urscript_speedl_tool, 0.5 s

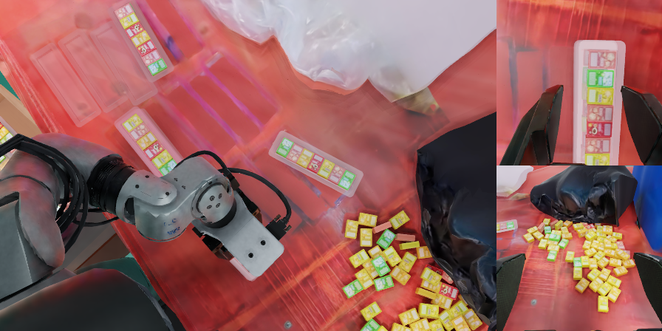R 73 762 -127, 72 32 62, 65 -2 -76, 82. L -8 867 67, 28 92 -29, -72 0 -70, 45. Camera 933, 0 98 19, 100 0 0

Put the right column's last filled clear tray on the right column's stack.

speedl(in_tool([0.000, 0.000, 0.000, 0.00, 0.00, 0.00]), a=5) # right
rq_move(0) # right
speedl(in_tool([-0.027, -0.130, 0.007, 0.10, 0.01, -0.24]), a=5) # left
rq_move(114) # left
